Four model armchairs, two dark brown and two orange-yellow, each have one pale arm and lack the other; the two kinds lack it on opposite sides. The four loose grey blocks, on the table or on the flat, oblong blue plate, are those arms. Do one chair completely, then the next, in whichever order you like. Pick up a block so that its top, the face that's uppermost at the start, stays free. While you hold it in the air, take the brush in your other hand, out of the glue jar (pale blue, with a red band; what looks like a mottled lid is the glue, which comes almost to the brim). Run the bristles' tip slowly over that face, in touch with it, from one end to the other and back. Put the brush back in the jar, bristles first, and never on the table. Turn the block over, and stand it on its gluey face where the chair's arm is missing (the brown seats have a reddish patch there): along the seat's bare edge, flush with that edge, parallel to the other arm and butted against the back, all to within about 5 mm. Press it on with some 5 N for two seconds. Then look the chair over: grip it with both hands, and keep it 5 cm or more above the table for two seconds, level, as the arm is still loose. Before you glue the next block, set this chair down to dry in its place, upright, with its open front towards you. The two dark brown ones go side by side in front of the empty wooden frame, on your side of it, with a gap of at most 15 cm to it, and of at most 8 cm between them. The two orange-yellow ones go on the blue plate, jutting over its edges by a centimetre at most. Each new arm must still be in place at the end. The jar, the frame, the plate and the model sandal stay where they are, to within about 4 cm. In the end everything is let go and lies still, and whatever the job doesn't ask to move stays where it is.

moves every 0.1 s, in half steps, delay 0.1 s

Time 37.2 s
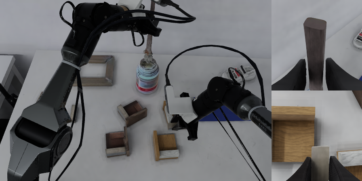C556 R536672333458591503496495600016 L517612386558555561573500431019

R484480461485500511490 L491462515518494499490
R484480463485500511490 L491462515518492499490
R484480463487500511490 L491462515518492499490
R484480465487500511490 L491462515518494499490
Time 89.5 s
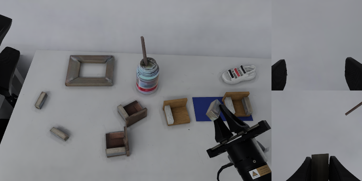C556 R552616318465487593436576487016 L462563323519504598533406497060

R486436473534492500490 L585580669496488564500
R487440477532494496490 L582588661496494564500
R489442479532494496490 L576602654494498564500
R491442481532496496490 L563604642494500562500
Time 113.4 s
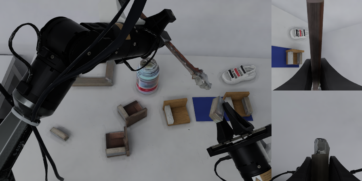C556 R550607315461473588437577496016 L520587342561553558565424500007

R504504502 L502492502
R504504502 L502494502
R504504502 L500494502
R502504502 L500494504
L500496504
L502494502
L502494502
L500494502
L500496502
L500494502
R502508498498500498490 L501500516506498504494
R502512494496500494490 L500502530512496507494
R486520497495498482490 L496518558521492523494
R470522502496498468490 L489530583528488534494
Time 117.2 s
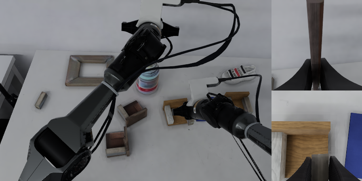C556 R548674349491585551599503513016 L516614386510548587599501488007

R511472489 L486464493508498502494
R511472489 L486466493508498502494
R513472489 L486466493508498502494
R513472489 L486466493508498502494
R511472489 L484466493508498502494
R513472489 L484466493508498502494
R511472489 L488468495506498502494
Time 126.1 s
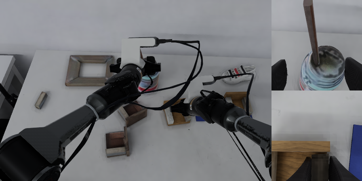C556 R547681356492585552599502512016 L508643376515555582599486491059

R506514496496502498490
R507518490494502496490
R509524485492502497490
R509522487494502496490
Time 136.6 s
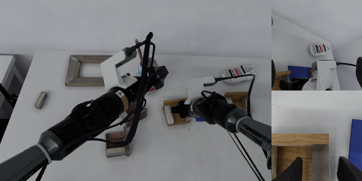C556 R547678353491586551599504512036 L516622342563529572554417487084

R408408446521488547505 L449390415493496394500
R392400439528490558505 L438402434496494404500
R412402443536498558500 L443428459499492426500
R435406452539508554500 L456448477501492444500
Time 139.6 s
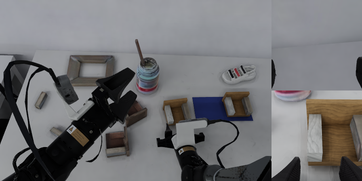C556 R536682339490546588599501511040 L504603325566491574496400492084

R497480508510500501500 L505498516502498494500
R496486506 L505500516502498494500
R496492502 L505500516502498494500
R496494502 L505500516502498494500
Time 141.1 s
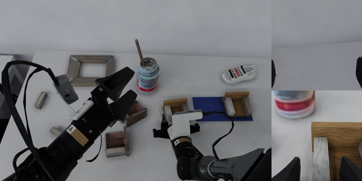C556 R532681349487541590599502513040 L504602325566490574495401491084

R494500532 L507504516
R495496520 L505502516
R499492512 L505502518
R498490508500502504495 L505504516
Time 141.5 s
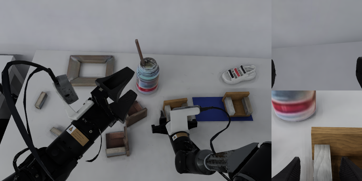C556 R532683352487541590599502514040 L504602325566490574495401491084

R498490508502502504495 L507504516
R498490508502502504494 L507504516
R498488508502502504494 L505502516
R498486508502502504494 L505502516
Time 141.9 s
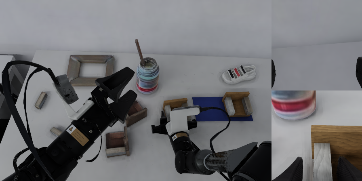C556 R532683352487542590599501514033 L504602325566490574495401491084

R498486508502502504494 L505502516
R498486508502502504494 L505502516
R498484508502502504494 L505504516
R498486508502502504494 L507504516
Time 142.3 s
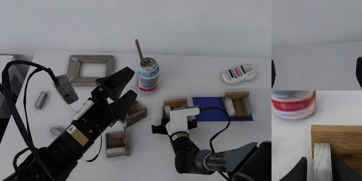C556 R532683352487541590599502514024 L504602325566490574495401491084

R498488508502502504494 L507502516
R500488506502502504494 L507502516
R500488506502502504494 L505502516
R500488506500502502494 L505504516
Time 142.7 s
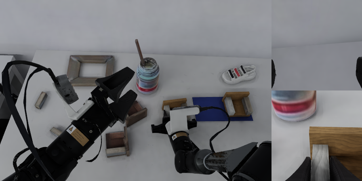C556 R532683352487541590599502513017 L504602325566490574495401491084

R500488506500502502495 L505504516
R500488506502500502495 L505502516
R500482506502502504507 L505502516
R502474506 L507504516
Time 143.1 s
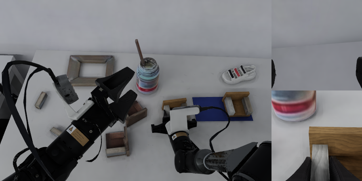C556 R532683352487541590599502513017 L504602325566490574495401491084

R498460504 L507502516
R496446502502498502500 L505502516
R482424501504490502500 L505502516
R470410498506482500500 L505502516
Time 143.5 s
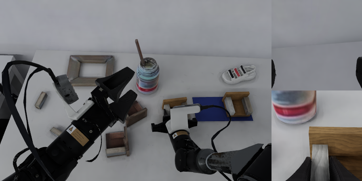C556 R531679352485542589599503515017 L504602325566490574495401491084

R453396493506474500500 L507502516
R443386487506466500500 L507504516
R437378478506458500500 L505502516
R436374468508456498500 L505502516
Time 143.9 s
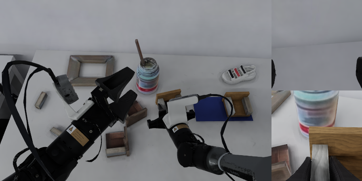C556 R523665349471542586595504530017 L504602325566490574495401491084

R447374459506458498500 L505502516
R457374453506460498500 L507504516
R473376446504464498500 L505502516
R484378441504468498500 L505502516
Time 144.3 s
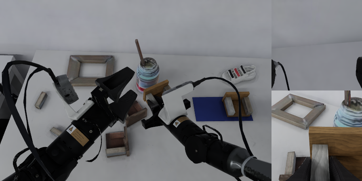C556 R516649342454542579587504549017 L504602325566490574495401491084

R500382438504474498500 L505502516
R510386435504474500500 L507504516
R509418457500488500500 L507504516
R515424455498492498500 L506512508500500498500
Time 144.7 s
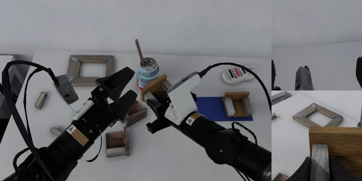C556 R516630331441540570577501564017 L504602325566490574495401491084

R523424448496496498500 L508520502
R531424446498496498500 L516538493494504500500
R529426448 L523550485492508502500
R520448463 L531556486488510503500
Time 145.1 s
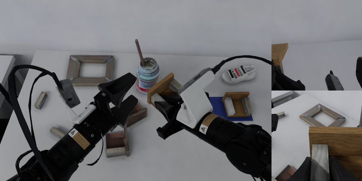C556 R521621323441543568575500566017 L505608323568495573498400494084

R512464473498498502500 L537560488486510505500
R503478486 L538542496490508505500
R498484494 L536530506492504504500
R494486500 L525520512494500502500
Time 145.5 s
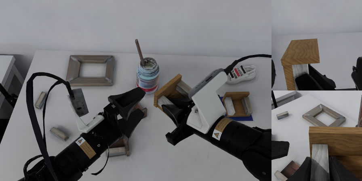C556 R523618320441544567575500566017 L509614319572500569502400499084

R492486502 L517510513
R492486502 L511500513
R492486502 L511498513
R492486502 L511496513
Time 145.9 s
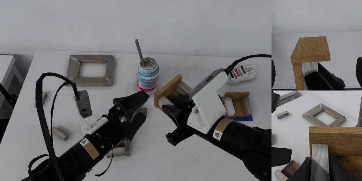C556 R523618319441544567575500566017 L510616319573504569504400501084

R492486502 L511496513
R494490502 L511496513
R494494500 L509498513
R494494502 L509498513
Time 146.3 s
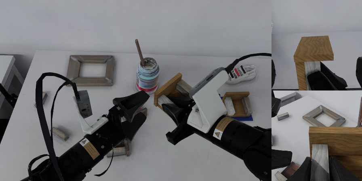C556 R523617319440544567575500566017 L511616319573504569504400501084

R494494502 L511498513
R494496500 L511498513
R494496500 L511498513
R494496502 L509498513
R494494502 L509498515
R496496502 L507494512
R496496502 L507490510502500494500
R496496502 L505490510502500494500
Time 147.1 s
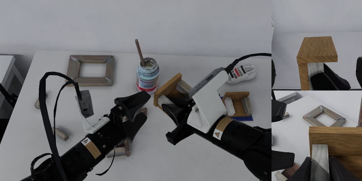C556 R523617319440544567575500566017 L511617320573505569504400502084

R496496502 L505492510502498494500
R494496502 L505492510
R496496502 L505492512
R496496502 L503492512
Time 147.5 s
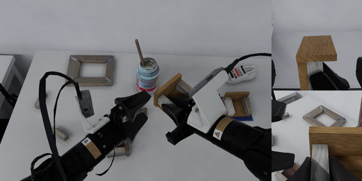C556 R523617319440544567575500566017 L511617319573505568504400502084

R496496502 L503492512
R496496502 L503490510502498494500
R496496502 L503490510502498494500
R496496502 L503490510502498494500
R496498502 L503490510502498496500
R496498502 L503492512
L503492510
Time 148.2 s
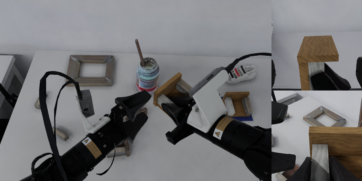C556 R522616319440543567575500566017 L512617320573504568504400502084

L502494508
L502494506
L502496506
L502496508
L502496508
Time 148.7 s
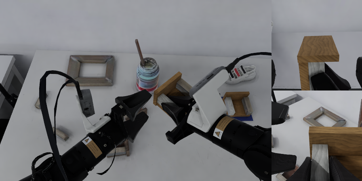C556 R522616320440543568575500566017 L512617320573504568504400502084

L502496508
L500494506
L500494506
L502494506
L502494506
R500500500500500500490 L509490511504500494500
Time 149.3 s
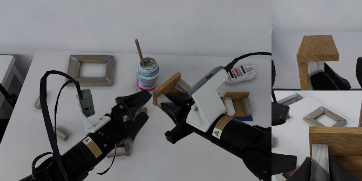C556 R522616320440543567575500567017 L512617320573504568504400502084

L515484519505500492500
L530482528505502490500
L540480534507504490500
L542482535505502490500
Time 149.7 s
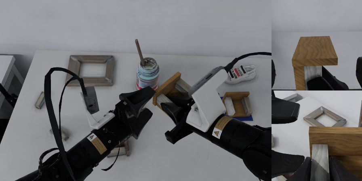C556 R522616320440543567575500567017 L516616323574501567501400501084

L538484534505502492500
L528484526504500494500
L519486521504500494500
L509486513504500494500
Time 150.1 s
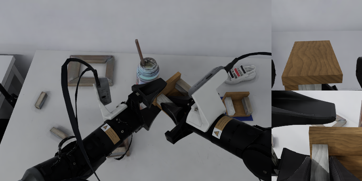C556 R522616320440543567575500567017 L521615327574500567499400500084

L502488508504500494500
L500486504504498494460
L498486504504498496460
L498488504504498496460
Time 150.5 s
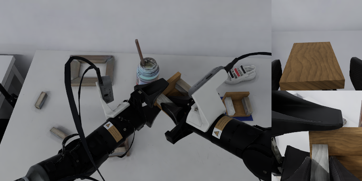C556 R522615320440543567575500567017 L522616328574500567500400500052

L498484504504498494460
L498484504504498494460
L498484504504498494460
R502502500 L498484504
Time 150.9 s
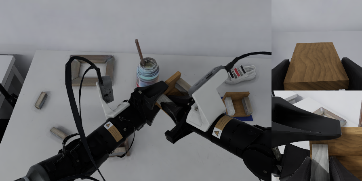C556 R522615320440543567575500567017 L522616328574500567499400500052

R502500500 L498486504502500496490
R500498498 L496482502
R500494498 L496478500
R500492498 L498476500
R500492498 L498476500
R500492498 L496476498
R500492498 L496478498
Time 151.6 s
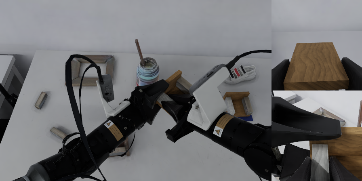C556 R522614320440543568575500566017 L522615328575500567499400500052

R500492498 L496478498
R498492498 L496476498
R498492498 L496476498
R498492496498498502490 L496476498
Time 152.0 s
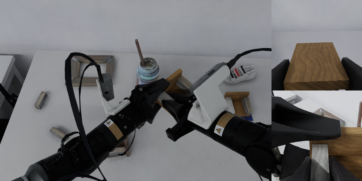C556 R522613320440543568575500566017 L522613328575500567499400500052

R498492496 L496476498
R498492498 L496476498
R498492496 L496474496
R496490496 L496474496
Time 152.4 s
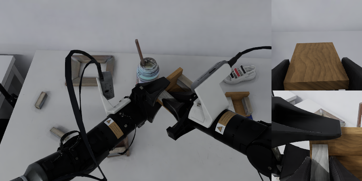C556 R523612320440543567575501566017 L522612328575500567500400501052

R496490496 L496474496
R496490496 L494474496
R496492496 L496474496
R496492496 L496474496
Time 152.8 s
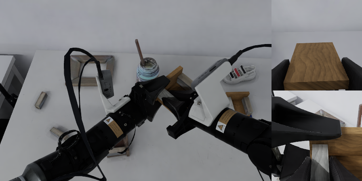C556 R522611320440543567575501566017 L522611328574500567500400501052

R496492496 L496474496
R496492496 L496474498
R496492494 L496474498
R496492494498498500490 L496474498
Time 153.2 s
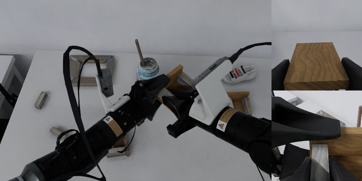C556 R522610320440543567575501567017 L522610328574500567500400501052

R496492494 L496476496
R496494494 L496476496
R496498494 L496480496502500496534
R496500494 L496480498504500496534
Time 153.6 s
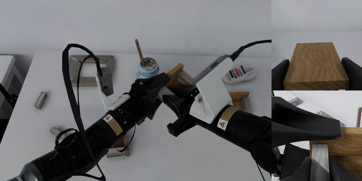C556 R522609320440543567575500567017 L522609328574500567499400501054

R496500496 L494482498504500496528
L494486496502500496508
L496488496
L496488496
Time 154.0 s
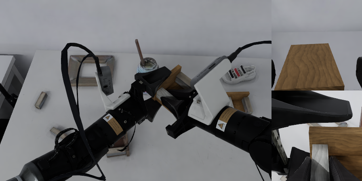C556 R521609319439544566574501567017 L522608328574499567499400500084

R500496500 L496488496
L494488498
L494488498
L479494481
L462502466500500500500
L449508455
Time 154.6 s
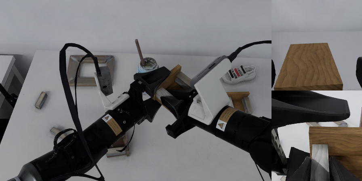C556 R521609319439543566574502567017 L521607327574498567498400500084

L447514453498500504500
L464516468496500504500
L481516483496500506500
L492516495496500504500
